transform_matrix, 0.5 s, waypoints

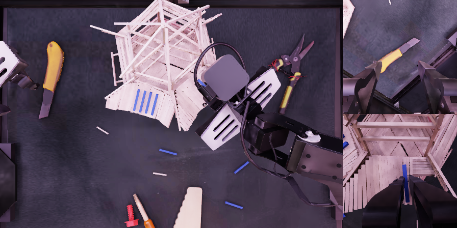R 204 -68 181, 46 45 -76, 70 -72 0, 2. L 188 273 196, -1 -2 -100, -64 77 -1, 56. Camera 146 -8 698, 2 1 -100, -1 -100 -1
right matrix: 0.548 0.697 0.463 0.204 0.531 -0.717 0.451 -0.068 0.646 -0.001 -0.763 0.181; gripper: 0.002
left matrix: -0.767 -0.642 -0.013 0.188 -0.642 0.767 -0.025 0.273 0.026 -0.011 -1.000 0.196; gripper: 0.056

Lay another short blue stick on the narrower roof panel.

right matrix: 0.553 0.686 0.473 0.209 0.519 -0.727 0.449 -0.066 0.652 -0.003 -0.758 0.168; gripper: 0.001
left matrix: -0.766 -0.643 -0.012 0.188 -0.643 0.766 -0.027 0.273 0.027 -0.013 -1.000 0.196; gripper: 0.057
